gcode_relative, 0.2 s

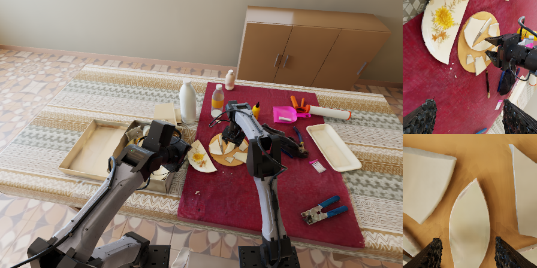R 486 -136 26, 3 0 -100, -50 -86 -2, 46. L 293 72 235, 54 -42 -73, 58 -45 68, 56. Camera -90 16 820, 63 0 -78, 1 -100 1

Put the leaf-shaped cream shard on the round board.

T1 G91 G1 X-4.8 Y-0.1 Z17.8 A0.0 B-0.3 C0.4 S46.8
T2 G91 G1 X0.0 Y0.0 Z0.0 A0.0 B0.0 C0.0 S56.8
